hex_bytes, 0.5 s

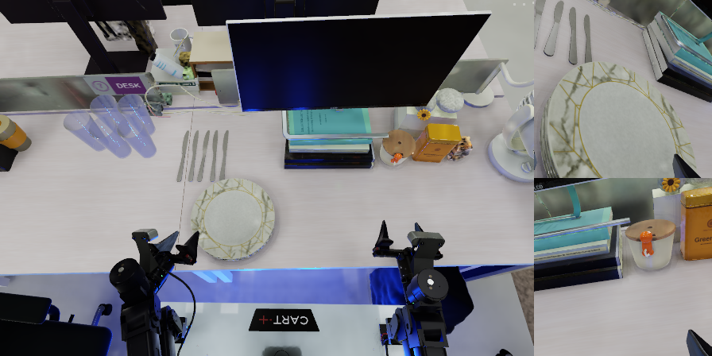R 317 801 238, 0 15 99, 98 18 -3, 88. L -252 806 221, 41 31 86, 80 -57 -18, 88. Camera 927, -4 90 43, 100 4 0

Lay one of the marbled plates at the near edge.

8008008008008008000007DA7BD7E172661C4FD000
